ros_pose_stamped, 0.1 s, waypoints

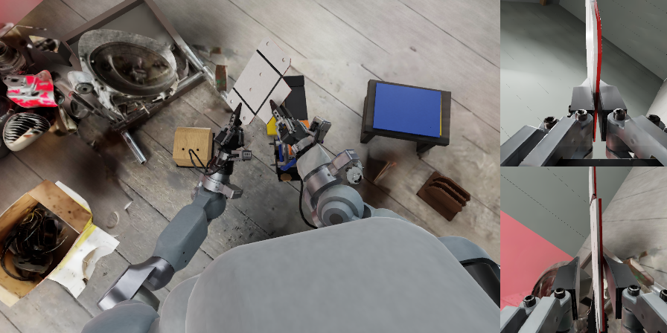R 431 -104 421, 95 24 -18, 4 -70 -72, 22. L 480 -26 338, 72 -48 50, 4 -70 -72, 4. Camera 102 32 1203, 24 -5 -97, -22 -98 0
right_pose: {position: {x: 0.4314, y: -0.1038, z: 0.4206}, orientation: {x: -0.737, y: 0.217, z: -0.552, w: 0.324}}
right_gripper: {position: 0.0217}
left_pose: {position: {x: 0.4802, y: -0.0257, z: 0.3381}, orientation: {x: -0.356, y: 0.351, z: -0.849, w: 0.168}}
left_gripper: {position: 0.0040}

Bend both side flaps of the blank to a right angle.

right_pose: {position: {x: 0.4401, y: -0.1108, z: 0.4256}, orientation: {x: -0.755, y: 0.208, z: -0.528, w: 0.328}}
right_gripper: {position: 0.0220}
left_pose: {position: {x: 0.4802, y: -0.0257, z: 0.3401}, orientation: {x: -0.355, y: 0.349, z: -0.851, w: 0.166}}
left_gripper: {position: 0.0000}
